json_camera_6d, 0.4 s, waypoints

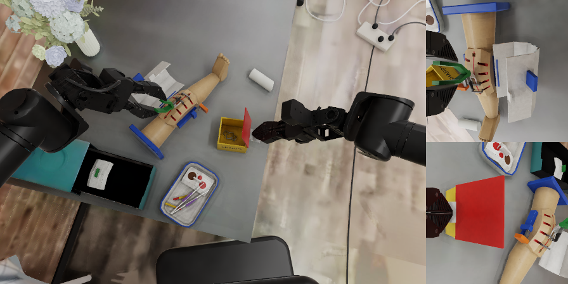R 134 -23 880, -64 13 76, 15 -95 29, 0. L -147 -102 784, 51 10 85, 54 -81 -23, 35. Camera 901, 0 -29 -96
{"right": {"position": [0.134, -0.023, 0.880], "rotation": [-0.756, -0.295, -0.584, 0.145, -0.946, 0.290], "gripper": 0.000}, "left": {"position": [-0.147, -0.102, 0.784], "rotation": [-0.668, -0.580, 0.467, 0.541, -0.809, -0.231], "gripper": 0.035}}

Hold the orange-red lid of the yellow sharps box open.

{"right": {"position": [0.134, -0.020, 0.881], "rotation": [-0.758, -0.289, -0.585, 0.136, -0.947, 0.291], "gripper": 0.000}, "left": {"position": [-0.143, -0.106, 0.785], "rotation": [-0.670, -0.575, 0.470, 0.537, -0.812, -0.228], "gripper": 0.000}}
